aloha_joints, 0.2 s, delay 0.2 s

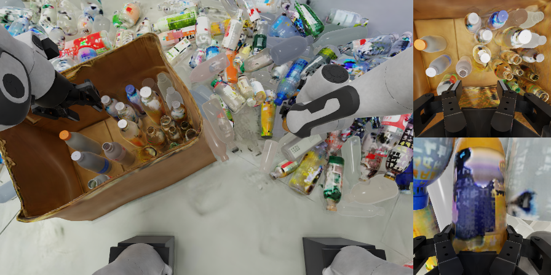R joints 6 48 1 -123 -4 170 -14, 511 -224 58, -2 0 -100, -33 -94 0, 62. L joints 1 -19 17 -150 -1 131 -50, 396 411 409, 3 -10 -99, 38 -92 10, 52. Camera 172 104 938, 29 2 -96, 1 -100 -1
[0.009, -0.330, 0.295, -2.610, -0.017, 2.292, -0.871, 0.62, 0.111, 0.840, 0.025, -2.139, -0.076, 2.963, -0.240, 0.73]

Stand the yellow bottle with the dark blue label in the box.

[-0.112, -0.239, 0.431, -2.365, -0.364, 1.985, -0.543, 0.61, 0.134, 0.561, 0.035, -2.353, -0.074, 2.912, -0.214, 0.26]
